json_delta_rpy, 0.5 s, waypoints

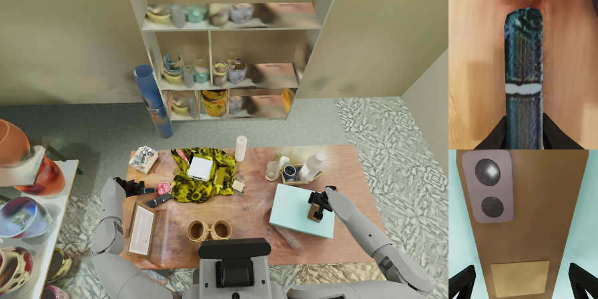R 448 -536 141, 2 -10 -99, 49 87 -8, 86. L 605 552 17, 8 -36 -93, -99 -13 -3, 31. Camera 80 36 1452, 50 -3 -87, -4 -100 1

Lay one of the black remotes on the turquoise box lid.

{"right": {"position": {"x": 0.0, "y": 1.0, "z": 0.0}, "rotation": {"roll": 0.5, "pitch": -0.1, "yaw": 0.0}, "grip": 0.98}, "left": {"position": {"x": 0.3, "y": -0.2, "z": 0.2}, "rotation": {"roll": 0.3, "pitch": 0.1, "yaw": -0.1}, "grip": 0.17}}
